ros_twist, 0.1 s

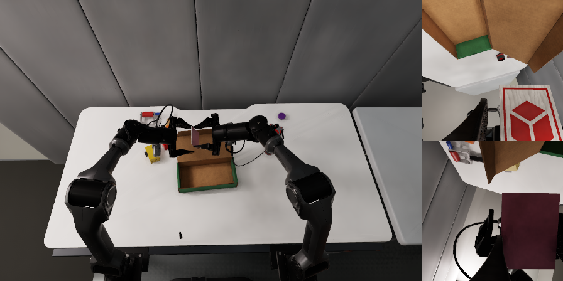R 399 46 253, 11 88 -46, -96 -2 -27, 63. L 405 74 223, 18 -80 -57, 97 3 25, 85. Camera -46 5 1025, 49 -1 -87, 0 -100 1

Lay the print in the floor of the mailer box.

right_twist: {linear: {x: 0.000, y: 0.000, z: 0.000}, angular: {x: 0.00, y: 0.00, z: 0.00}}
right_gripper: {position: 0.059}
left_twist: {linear: {x: 0.004, y: -0.025, z: -0.019}, angular: {x: 0.00, y: 0.00, z: 0.00}}
left_gripper: {position: 0.086}
